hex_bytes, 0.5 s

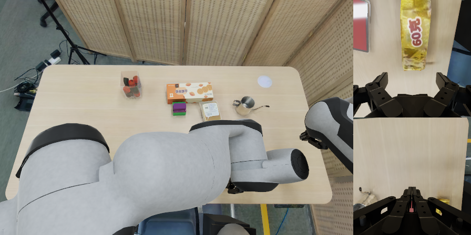R 461 647 188, 0 100 -1, -9 -1 -100, 1. L 191 760 74, -31 95 3, -9 0 -100, 85. Camera 872, 1 93 37, 100 -1 0

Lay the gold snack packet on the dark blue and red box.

7FC7F98057FD8027FEFF58DA8237ED80C7EB819000
